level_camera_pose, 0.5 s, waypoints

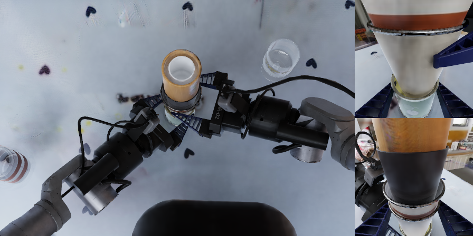R 6 997 274, -95 14 28, 28 0 96, 77. L 6 1079 276, 71 21 67, 69 1 -72, 72. Camera 1145, 0 98 22, 100 0 0
R502749318405514528528500596077 L501770319571521567569501428072

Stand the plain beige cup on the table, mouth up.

R501743319405512528528500596062 L501770319571521568569501428058
